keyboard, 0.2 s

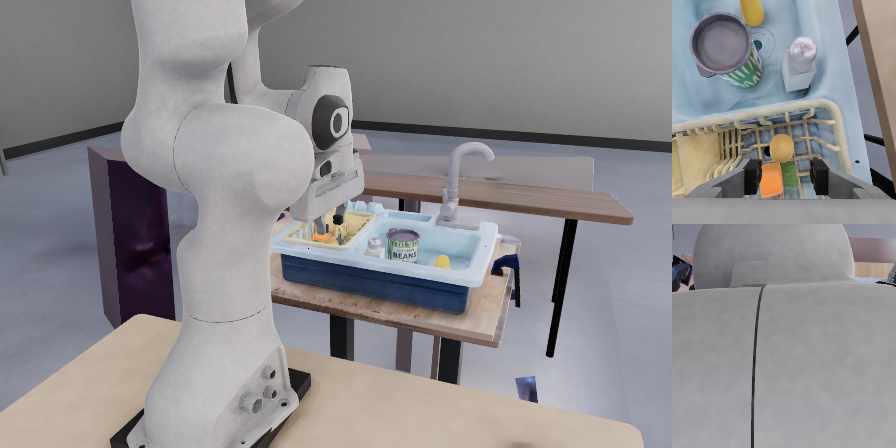R -12 359 903, 2 100 0, -54 1 -84, 41. Camera 467, 0 37 93, 100 1 0

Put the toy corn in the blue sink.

> f9
